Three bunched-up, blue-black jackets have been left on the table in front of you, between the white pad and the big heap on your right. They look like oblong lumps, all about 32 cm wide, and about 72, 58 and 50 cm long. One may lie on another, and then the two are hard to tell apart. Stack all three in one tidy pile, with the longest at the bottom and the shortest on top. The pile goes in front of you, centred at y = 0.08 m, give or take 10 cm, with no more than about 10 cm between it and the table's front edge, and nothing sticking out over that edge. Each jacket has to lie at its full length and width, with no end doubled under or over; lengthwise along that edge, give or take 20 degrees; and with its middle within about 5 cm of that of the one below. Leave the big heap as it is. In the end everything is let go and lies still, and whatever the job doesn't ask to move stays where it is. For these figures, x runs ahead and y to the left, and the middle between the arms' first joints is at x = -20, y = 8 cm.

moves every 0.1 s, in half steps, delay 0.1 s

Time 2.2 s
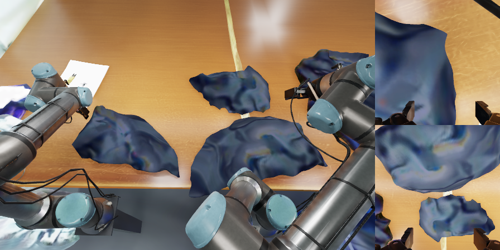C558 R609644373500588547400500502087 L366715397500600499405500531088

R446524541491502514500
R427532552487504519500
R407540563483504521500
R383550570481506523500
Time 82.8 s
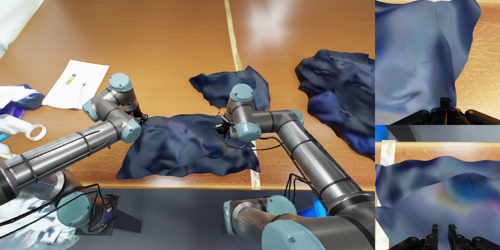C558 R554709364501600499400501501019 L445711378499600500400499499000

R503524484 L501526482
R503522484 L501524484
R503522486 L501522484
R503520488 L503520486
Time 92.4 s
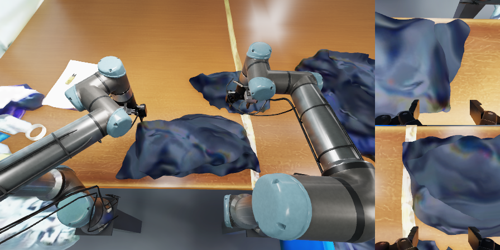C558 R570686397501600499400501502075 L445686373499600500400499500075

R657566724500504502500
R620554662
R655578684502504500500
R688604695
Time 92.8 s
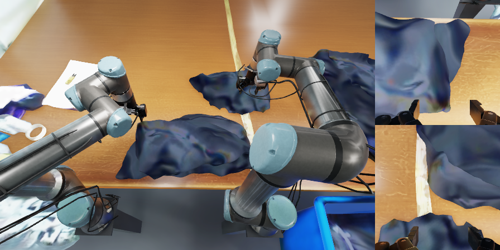C558 R587693422500600499400500503075 L445686373499600500400499500075

R658590658
R682610661500504500500
R690622651
R652598615
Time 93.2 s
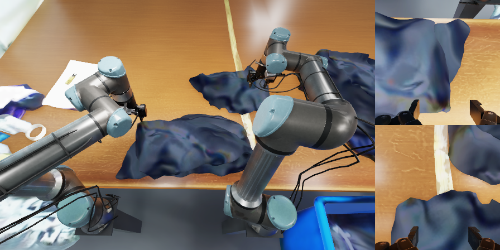C558 R608705442500600500400500505075 L445686373499600500400499500075

R653604604
R636596585
R611580566502502500500
R580558544
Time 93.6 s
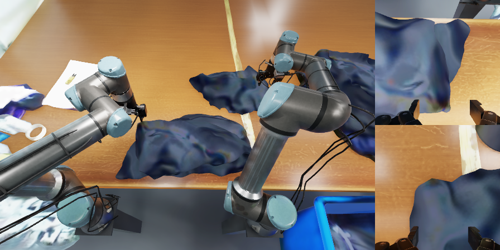C558 R625717454500600499400500505075 L445686373499600500400499500075

R549536528
R527520515
R512510507
R506504504
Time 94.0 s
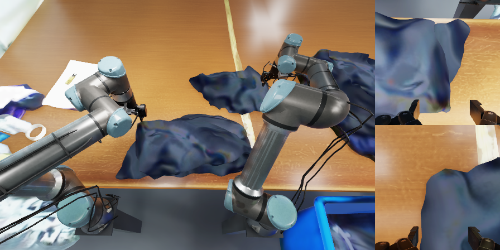C558 R631722457500600500400500506075 L445686373499600500400499500075

R502502504
hold
hold
L506498506
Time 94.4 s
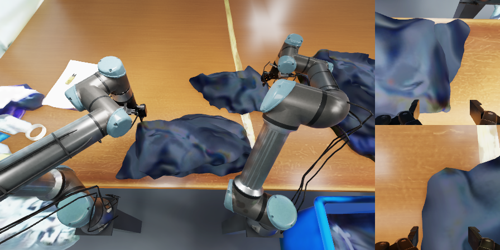C558 R632722457500600500400500506075 L445686373499600500400499500075

L521490523502502500500
L545480550506504498500
L576468584508508498500
L608460621512510495500
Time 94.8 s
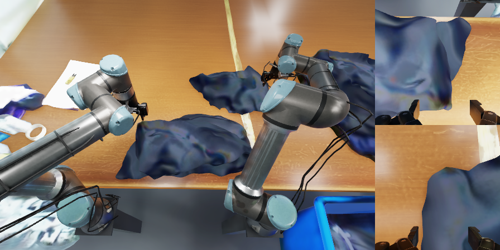C558 R632722458500600500400500506075 L448685376500600502400500500075

L640458655514514495500
L670460688518516495500
L640472651514512495500
L657480670516514495500
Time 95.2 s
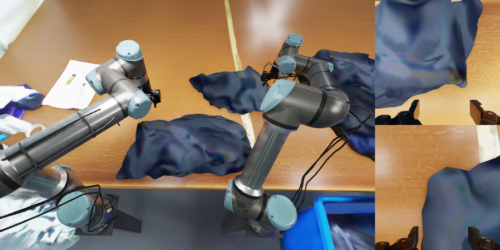C558 R632722458500600500400500506075 L465679395502600507400501506075

L676492687518516495500
L642498653514514497500
L665512676518516497500
L684530693520516497500
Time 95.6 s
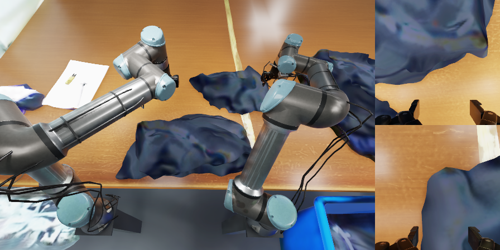C558 R632722458500600500400500506075 L483678415504599514401502512075

L650528655516514497500
L669546674518514497500
L677566683520516497500
L641558645516512497500
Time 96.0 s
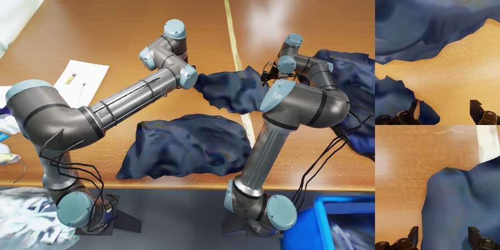C558 R632722458500600500400500506075 L504682436506598521402502518075

L654578656518514497500
L656596658518516497500
L662616664520516497500
L629596628516514497500
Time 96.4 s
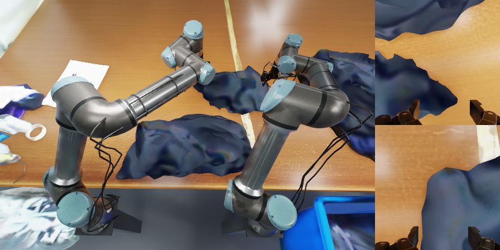C558 R631722458500600500400500506075 L522692455509596527403502524075

L622606620516512497500
L610610609516512497500
L605614601516512497500
L593612591516512499500
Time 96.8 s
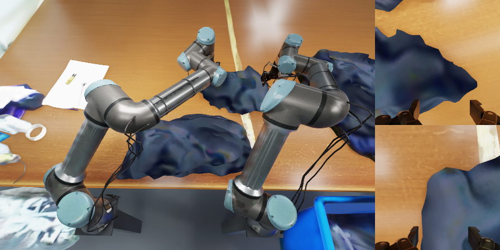C558 R632722458500600500400500506075 L537704470512594533404501530075

L576598574514510499500
L555576553510506499500
L536550532506504500500
L521530519
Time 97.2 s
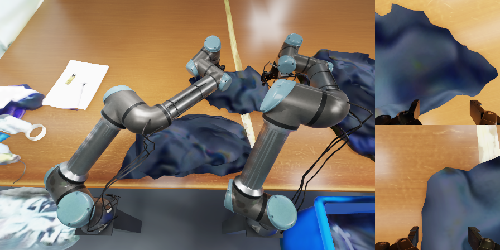C558 R632722458500600500400500506075 L546715478513592538406500533075

L510516509
L504508504
L502506502
hold
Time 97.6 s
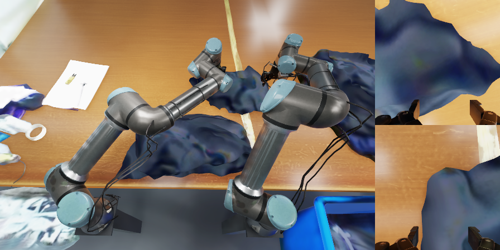C558 R632722458500600500400500506075 L547717479514591538406500533075

hold
hold
hold
hold
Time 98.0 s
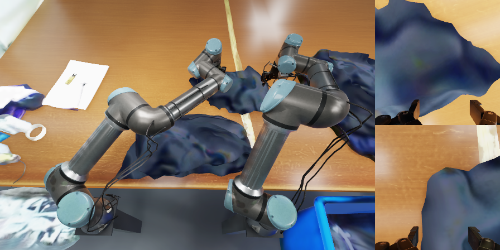C558 R632722458500600500400500506075 L547717479514591538406500534075

hold
R500512498498510500500 L500510500
R500524498498518500500 L502520500
R500536496498528500500 L502532500
R500536496498524502500 L502530500
R498542496498526502500 L502534500
R498544496498528502500 L502536500
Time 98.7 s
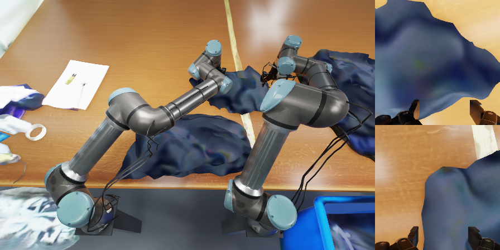C558 R632725457500600500401500516075 L547720480514591538406500534075

R500544496500528500500 L502538500500502500500
R500542496500528500500 L502534500
R500540496500524500500 L500534500
R500538496498522500500 L500532498
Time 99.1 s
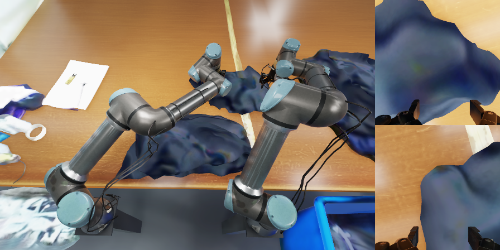C558 R631729457500600500404500527075 L548724480514591538406500534075

R500538496498518500500 L500530498
R500536496498516500500 L500528498
R500534496498514502500 L500526500
R500532498498512502500 L500524500
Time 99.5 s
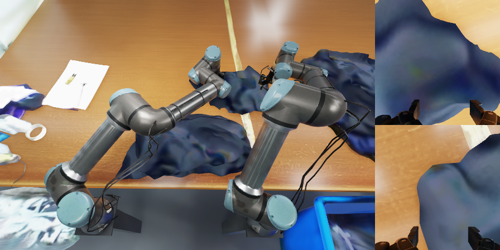C558 R632732457500600500406500534075 L548728480514591538406500534075

R498526498498510502500 L500520500
R498524498500508500500 L500518498
R498522498 L500518498
R498522498 L500518498
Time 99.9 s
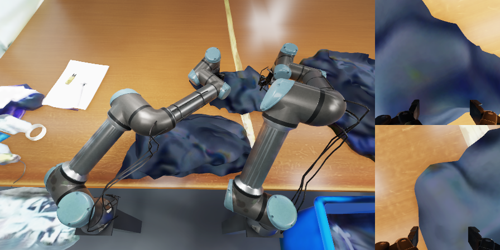C558 R632735457500600500407500538075 L548730480514591538406500534075

R500520498 L500516498
R498520498 L500516498
R498520498 L500514500
R498518498 L500514500
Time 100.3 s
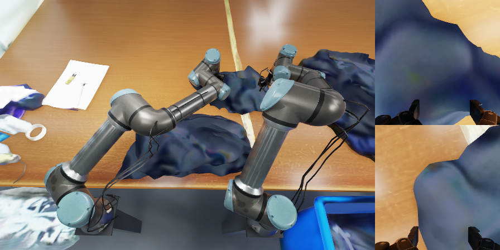C558 R632736457500600500408500539075 L548732480514591538406500534075

R498518498 L500512500
R498516498 L500512500
R500516498 L500510498
R500516498 L500510498
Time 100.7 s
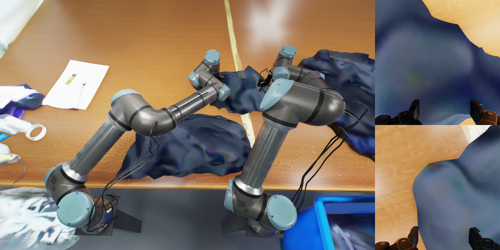C558 R632738457500600500408500539075 L548733480514591538406500534075

R500516498 L500510498
R498516496 L500510498
R498516496 L500512498
R498516496 L500512498
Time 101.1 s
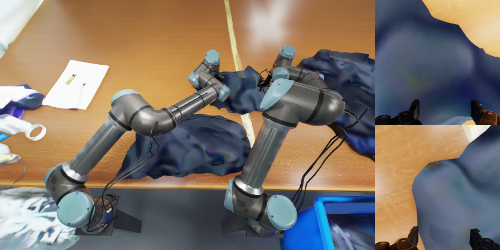C558 R632739457500600500408500539075 L548734480514591538406500534075

R500516498 L500512500
R500516498 L500510500
R500512498498500502460 L500508500500500500460
R500512498498500502460 L500506500500500500460
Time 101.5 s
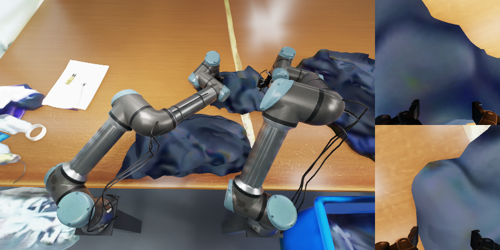C558 R632739457500600500408500539075 L548735480514591538406500535075

R498510498498500502460 L500502500500500500460
R498508498
R500508496498500500460 L498504498498500500460
R500508494498500500460 L500504496498502500460
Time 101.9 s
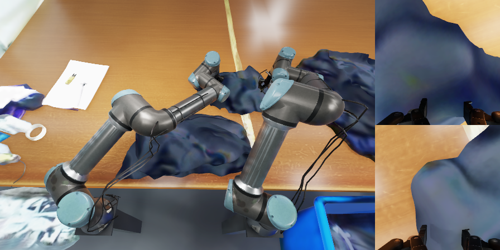C558 R631740457500600500408500539037 L548735480514591539406500534039

R500508496498500500463 L498504496498500500461
R500506496498500500465 L498504498498500502465
R500506496498500500471 L498504498498500500468
R500506496498500500483 L500504496498500500478
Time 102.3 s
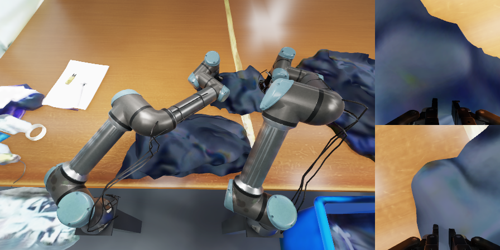C558 R632740457500600500408500539013 L547735480514591539406500534011

R496506496498498500487 L500498496498502500489
R496506496498498500487 L500498496498502500490
R496506496498498502487 L500498496498502500490
R496506498 L500498496
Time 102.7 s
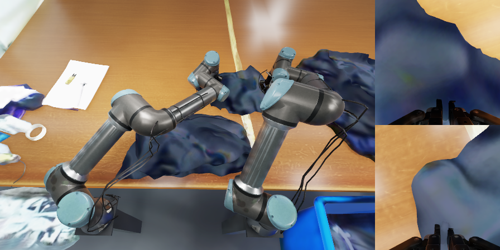C558 R632740457500600500408500539013 L547735480514591539406499535011

R496506498 L500498496
R494506498 L500498496
R496504498 L500498496
R496504498
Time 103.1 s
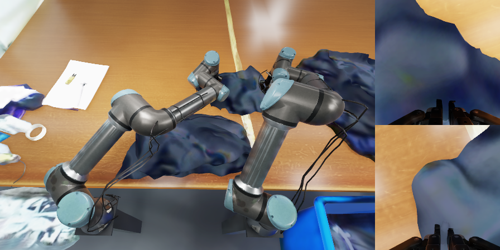C558 R632740457500600500408500538013 L547735480514591538406499535011

R496504498
R496504498
R496504498
R496504498
R496504498
R496504498
R496504498
R496504498
R496504498
R496504498
R496504498
R496504498
R496492498 L502484498
R496480498 L502472498
R496468498 L502462498
R496458498 L502450500
R496456500 L502448500
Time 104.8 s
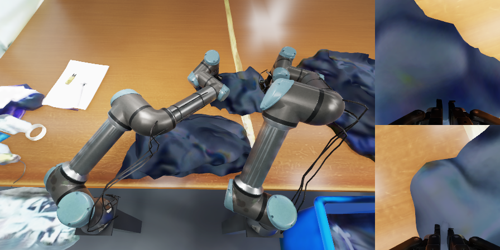C558 R632738456499600499408500538013 L547733480513592538406499535011

R496454500 L502446500
R496452500 L502444500
R496450500 L502444500
R498448502 L500440502
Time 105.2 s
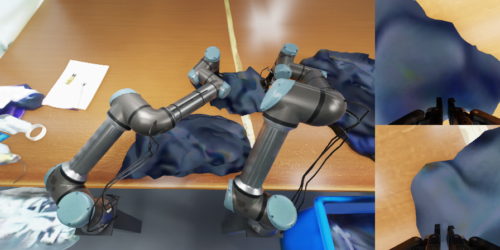C558 R632733456499600499408500538013 L547728480513592537406499535011

R498450502 L500444502
R498462502 L500456502
R498474500 L500466502
R500482500 L500476502
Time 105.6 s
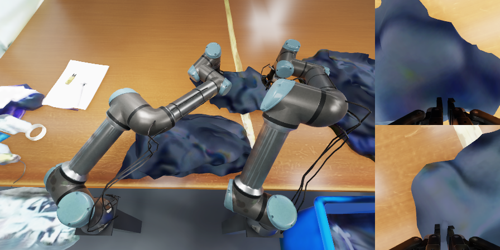C558 R632728457499600499408500538013 L547723480514592537406499535010

R500490500 L500482502
R500492500 L500486502
R500494500 L500486502
R500494500 L500488500
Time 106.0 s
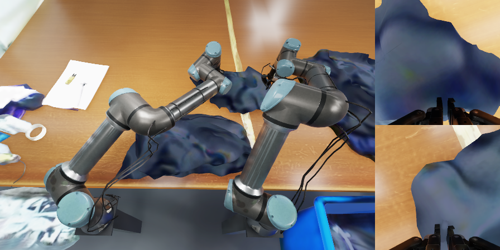C558 R631728457499600499408500538013 L547722480514592538406500535010

R500496500 L500490500
L498494500
hold
hold
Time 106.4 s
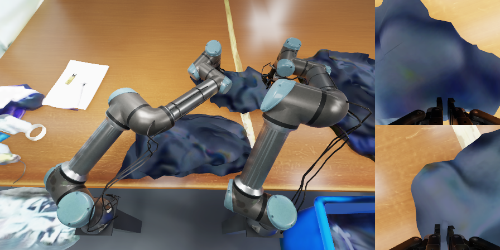C558 R631727457499600499408500538013 L547720480514591538406500535010

L498506500
L500506500
L500504500
hold
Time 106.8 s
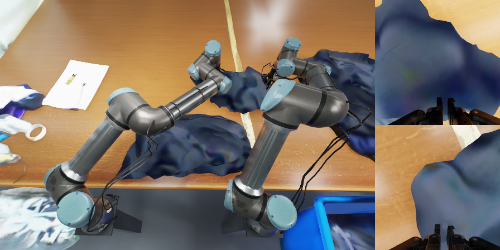C558 R631727457499600499407500538013 L547720480514591538406500535010

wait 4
R498490498 L498492498
R496478494 L496480496
R494468492 L494468492
R491456488 L492458490
R489452489 L492448490
R489450489 L491446488
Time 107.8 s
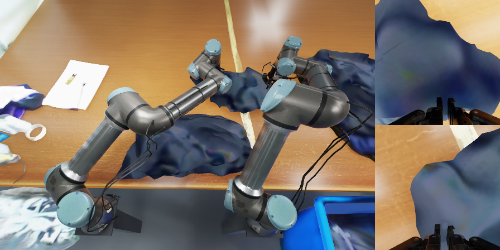C558 R631723455499600499407500538013 L547718479514592538406500535010

R489450489 L491446488
R489452489 L491448488
R491450488 L491448488
R491450488 L491448486
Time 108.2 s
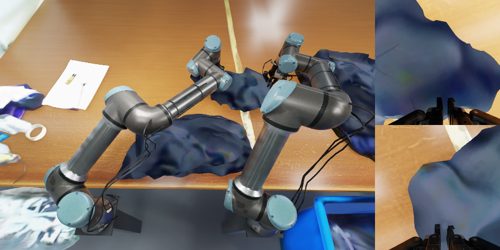C558 R630718454499600499407500538013 L545712478514592538406500535010

R491450488 L491448486
R489448489 L491446486
R489448489 L491446486
R489448489 L491446486
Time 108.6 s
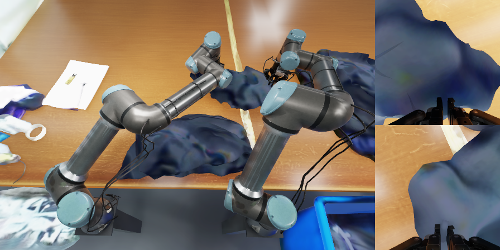C558 R629712453499600499407500538013 L544706477514592538406500535010

R489448489 L491446486
R491452488 L493448486
R491452488 L493448486
R491452486 L493448486
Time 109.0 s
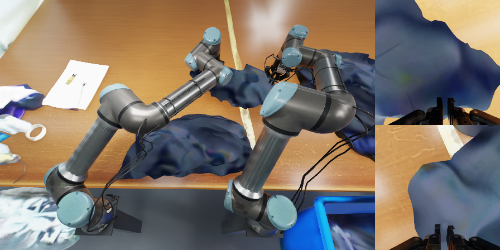C558 R628707451499600499407500538012 L543701475514592538406500535010

R489450487 L491446486
R489450487500502498490 L491444486
R489450487 L491444486
R489450487 L491444486
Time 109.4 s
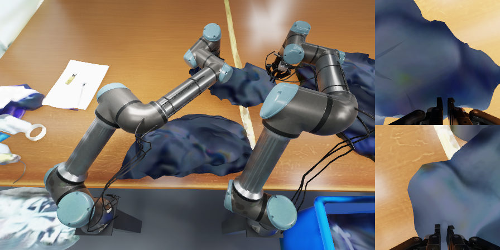C558 R626701450499600499408500538012 L542696474514592538406500535010

R489450485 L491444486
R489452487 L491448486
R487456481 L489452483
R483460477 L485454479
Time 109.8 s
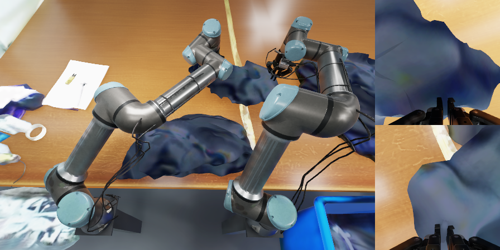C558 R625696448500600499408500539012 L541690473514592538406500535010

R481462473 L483458473
R478466469 L481462471
R476468467 L478462469
R476468467 L478462469
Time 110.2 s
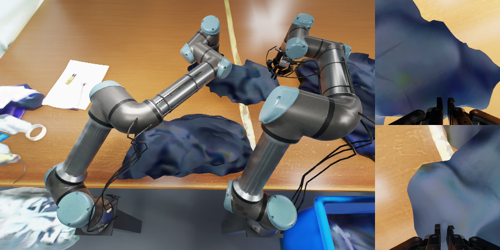C558 R623691445500600499408500539012 L539686470514592538406500535010

R476468467500502500490 L478462469502502500490
R478472469 L481466471
R476478467 L478472469
R474484465 L478480467
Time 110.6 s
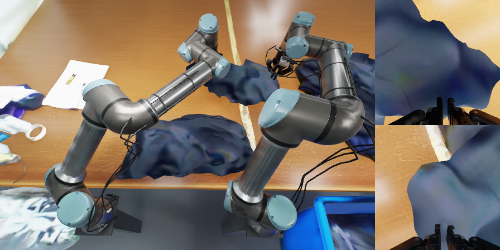C558 R620688442500600499408500539012 L536682466514591538406500535010

R472490461 L476484465500504500490
R472494459 L474488463
R470496459500502500490 L474490463
R470496459 L474490461
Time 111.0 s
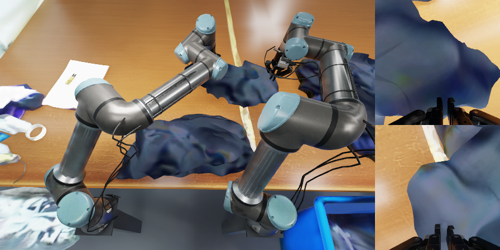C558 R617687437500600499408500539012 L533681463514592538407500536010

R470496459 L472492461
R472496461 L474492463
R472496461500502500490 L474492463
R472498459 L474492463
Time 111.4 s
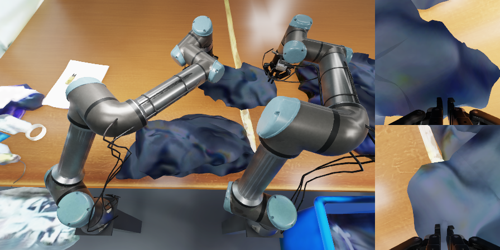C558 R614686433500600499408500540012 L530681458514592537407500537010

R470498459 L474494461500502498491
R470500459500502500490 L474494461
R470500459 L472494461
R470500459 L472494461500504500491
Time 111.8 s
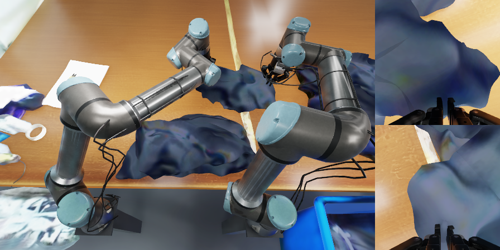C558 R610686428500600499409500541012 L526681454515592537407500537010

R470500457500502500490 L472494461
R470498459 L474494461
R470498459 L474496461
R470498461500504500490 L474496461
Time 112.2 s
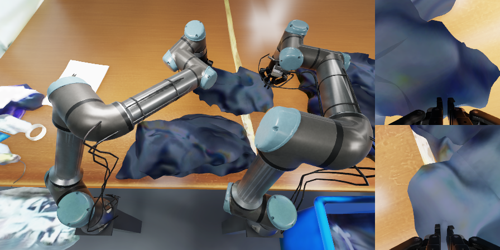C558 R607686423500600499409500541012 L523680450515592537407500538010

R470500459 L474496461
R470500459 L474496461
R470500459 L472494461502502500491
R470500459 L472494461
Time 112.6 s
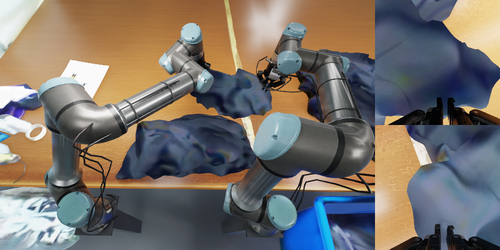C558 R603686418500600499409500542012 L520681446515592537408500538010

R470500459 L472494461
R470500461 L474496463500502500491
R470500461 L474496463
R470500459500502500490 L474496463500504500491
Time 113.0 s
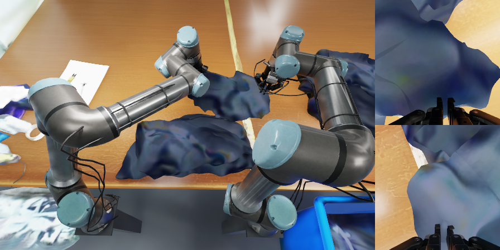C558 R600686414500600499409500543012 L517680441515592537408500539010

R470500459 L474496463
R470500459 L472496461
R470500459 L472496461
R470500459 L472496461
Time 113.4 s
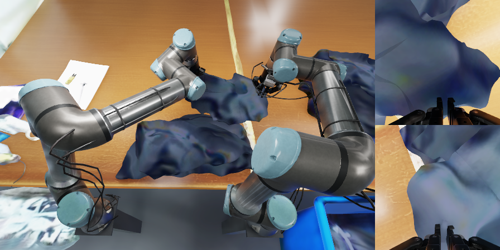C558 R596686409500600499410500543012 L513680437516592537408500540010

R470500457500502500490 L472496461
R472500459 L474496463
R472500459 L474496463
R472500459 L474496463500502498491
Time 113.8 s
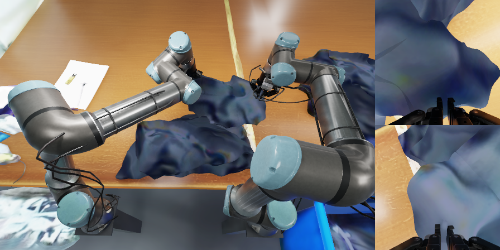C558 R593686404500600499410500544012 L510680433516592537408500540010

R470500459500502500490 L474496463
R470500459 L472496461
R470500459 L472496461
R470500459 L472496461500504500491
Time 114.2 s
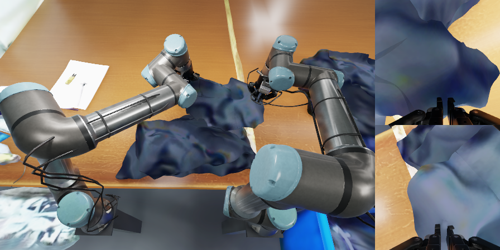C558 R589686400500600499410500544012 L507680429517592537409500541010

R470500457500502500490 L472496461
R470502459 L474496463
R470502459 L474496461
R470502459 L474498461
